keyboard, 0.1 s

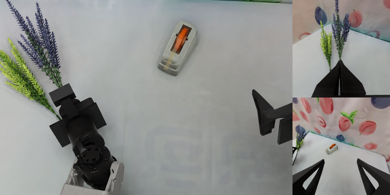R 239 762 263, -34 40 85, 93 0 37, 89. L -171 922 289, -40 49 77, 88 -2 47, 1. Camera 1001, 0 95 30, 100 0 0

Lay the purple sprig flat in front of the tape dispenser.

L> d4 s1 e2 x1
